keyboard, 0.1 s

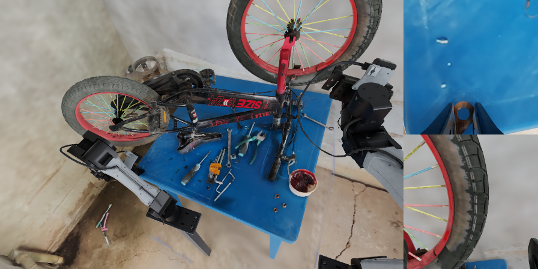R 349 469 508, 34 -5 94, 91 26 -32, 97. L -480 936 521, 38 78 49, 82 -5 -57, 17. Camera 960, -14 79 59, 98 18 0

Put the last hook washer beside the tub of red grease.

L> r1 w1 x14
